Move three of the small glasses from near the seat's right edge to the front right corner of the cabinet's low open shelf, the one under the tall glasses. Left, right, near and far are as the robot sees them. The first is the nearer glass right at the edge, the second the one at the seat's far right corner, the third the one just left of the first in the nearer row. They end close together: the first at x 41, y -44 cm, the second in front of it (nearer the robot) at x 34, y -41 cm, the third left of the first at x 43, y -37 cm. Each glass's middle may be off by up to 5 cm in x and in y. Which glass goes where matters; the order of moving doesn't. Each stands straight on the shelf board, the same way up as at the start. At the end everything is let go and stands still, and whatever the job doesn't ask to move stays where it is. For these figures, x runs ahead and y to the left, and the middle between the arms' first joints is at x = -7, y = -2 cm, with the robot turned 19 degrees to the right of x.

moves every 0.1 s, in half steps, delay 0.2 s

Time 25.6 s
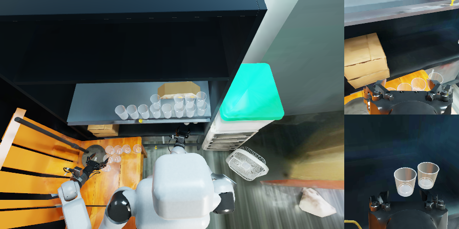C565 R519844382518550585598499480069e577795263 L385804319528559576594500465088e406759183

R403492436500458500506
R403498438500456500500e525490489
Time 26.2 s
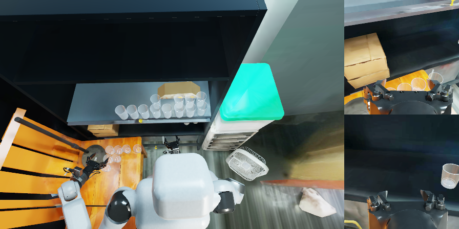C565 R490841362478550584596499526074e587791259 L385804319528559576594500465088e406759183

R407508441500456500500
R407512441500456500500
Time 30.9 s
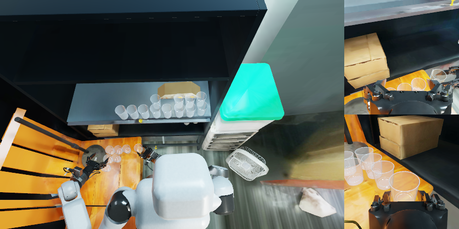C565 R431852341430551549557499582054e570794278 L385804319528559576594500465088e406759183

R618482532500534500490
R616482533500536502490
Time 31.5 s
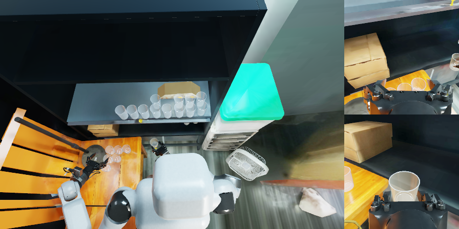C565 R464845351451551571582499557054e584792264 L385804319528559576594500465088e406759183

R619494536502542502490
R619496536500542502490
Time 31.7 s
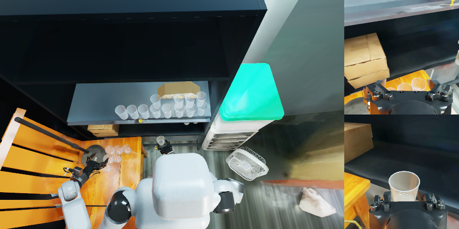C565 R477844355462551578590499544054e586792258 L385804319528559576594500465088e406759183

R622498539500542500490
R619498538500540500490
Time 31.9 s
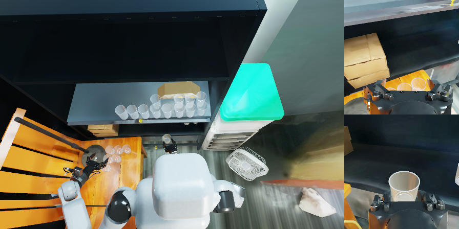C565 R489844359474550583595499530054e587792253 L385804319528559576594500465088e406759183

R618500540500540500490e483506466
R618502542502540500490e476510470
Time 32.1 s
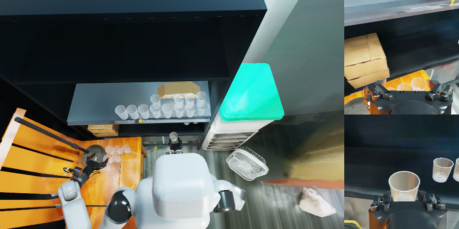C565 R502844363487551585599499515054e587792250 L385804319528559576594500465088e406759183

R619508547502540500490
R618512550500536500490
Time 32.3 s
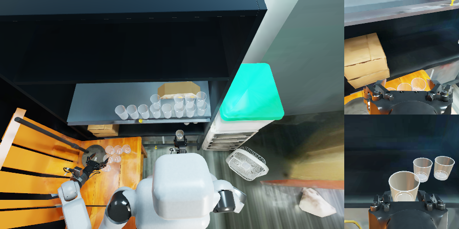C565 R514844367500550586600499501054e585792247 L385804319528559576594500465088e406759183

R603510553500532500490
R593508553500528500490
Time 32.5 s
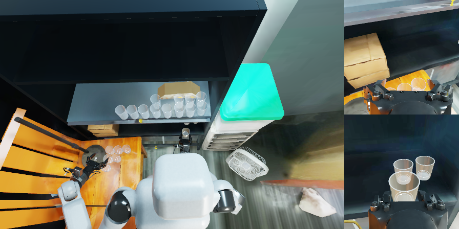C565 R525845372511550586599499487054e583793246 L385804319528559576594500465088e406759183

R572512546500518500490
R565514539502512498490
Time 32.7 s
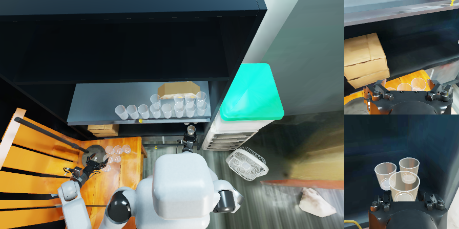C565 R536846377520551584597499477054e581794248 L385804319528559576594500465088e406759183

R540524523500506500490e490504506
R524532511e489504502
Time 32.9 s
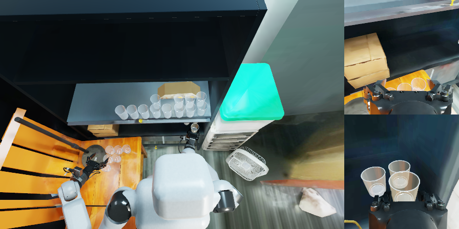C565 R542848382525550583596499471054e580795250 L385804319528559576594500465088e406759183

R507526504
R504516501
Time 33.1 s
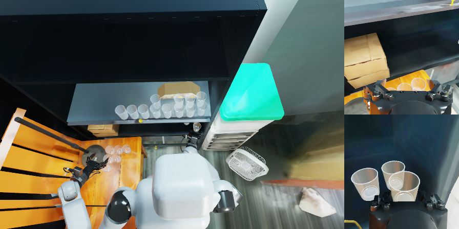C565 R546850384526551582595499470054e580795251 L385804319528559576594500465088e406759183

hold
hold
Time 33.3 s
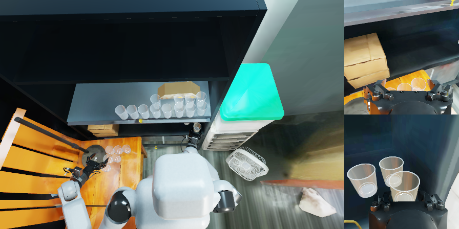C565 R547853384527551582595499469054e579795251 L385804319528559576594500465088e406759183

hold
hold
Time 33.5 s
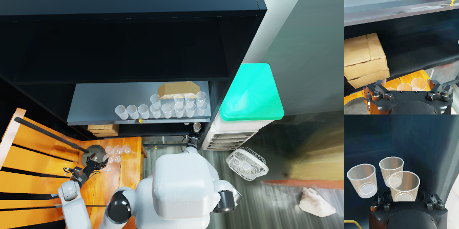C565 R547853384527551582595499469054e579795251 L385804319528559576594500465088e406759183

R500502500500500500516
R500502500500500500516
R500502500500500500513
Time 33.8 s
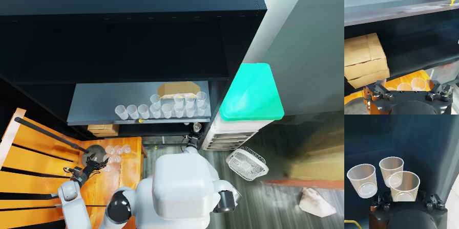C565 R547853384527551582595499469055e579795251 L385804319528559576594500465088e406759183

R498500500
R496492489
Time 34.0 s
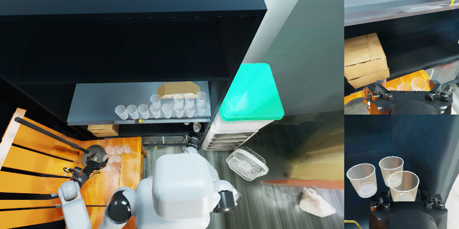C565 R547853384527551582595499469067e579795251 L385804319528559576594500465088e406759183

R493484478
R488476463
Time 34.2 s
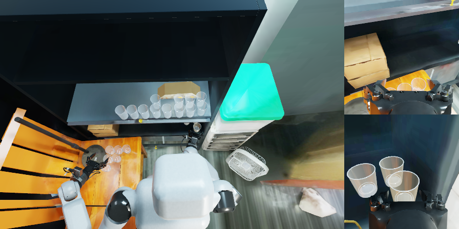C565 R547853384527551582595499469068e579795250 L385804319528559576594500465088e406759183

R486470452
R479462438500500500510
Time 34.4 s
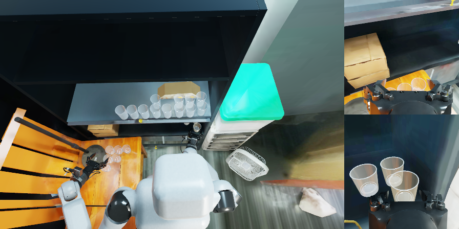C565 R546851381527551582595499469068e579795248 L385804319528559576594500465088e406759183

R474456431502500500510
R475460437500498500508
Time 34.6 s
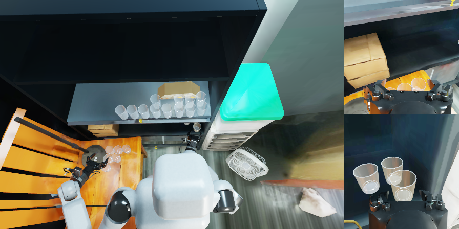C565 R544848376527551582595499469070e580794245 L385804319528559576594500465088e406759183

R483468447
R490474463
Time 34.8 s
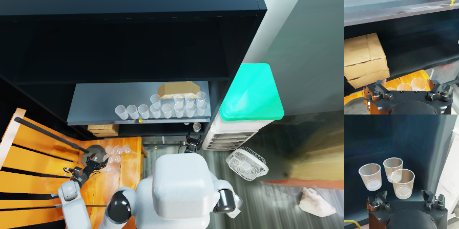C565 R542844369527550582595499469077e581794240 L385804319528559576594500465088e406759183

R490482469
R497490485
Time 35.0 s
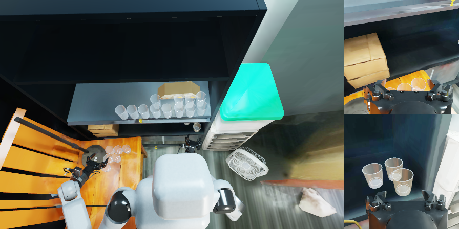C565 R540841364527550582595499469079e582793237 L385804319528559576594500465088e406759183

R499496494
hold
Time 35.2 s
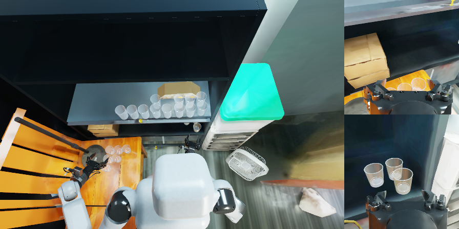C565 R539840362527550582595499469079e582792235 L385804319528559576594500465088e406759183

hold
hold
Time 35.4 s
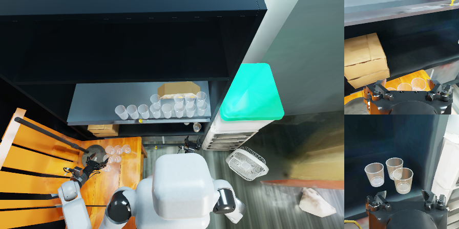C565 R539839362527550582595499469079e582792235 L385804319528559576594500465088e406759183

hold
hold
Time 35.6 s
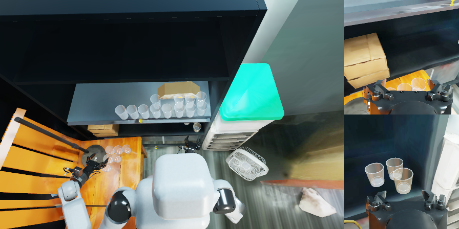C565 R539839362527550582595499469079e582792235 L385804319528559576594500465088e406759183

hold
hold
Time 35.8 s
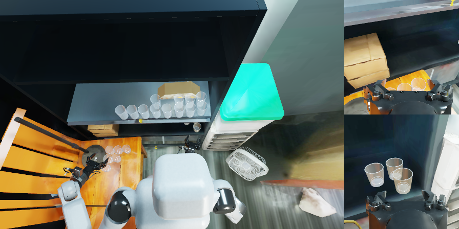C565 R539839361527550582595499469079e582792235 L385804319528559576594500465088e406759183

hold
hold
